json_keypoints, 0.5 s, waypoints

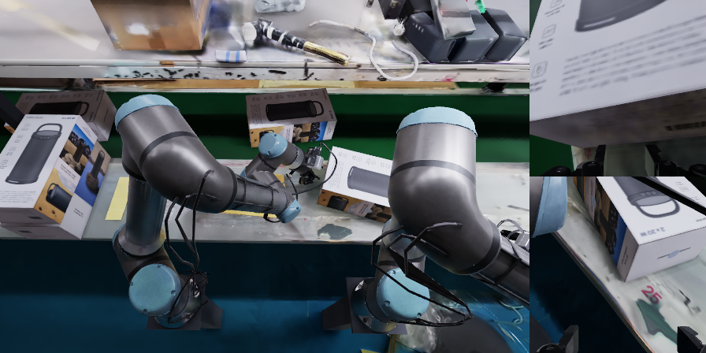R 136 -573 150, 46 34 -82, 74 -66 15, 88. L 446 -157 67, 19 -58 -79, -87 27 -41, 38. Camera -113 29 953, 52 1 -86, 2 -100 0
{"right": {"points": [80.4, -613.8, 248.5, 96.0, -537.8, 142.3, 175.6, -608.5, 158.0]}, "left": {"points": [423.0, -87.1, 161.9, 420.9, -149.4, 55.4, 471.4, -165.0, 79.3]}}

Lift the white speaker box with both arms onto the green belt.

{"right": {"points": [87.8, -616.1, 244.4, 102.8, -541.1, 137.5, 183.6, -610.0, 154.6]}, "left": {"points": [425.6, -88.6, 160.7, 423.9, -151.5, 54.4, 474.3, -167.2, 78.8]}}
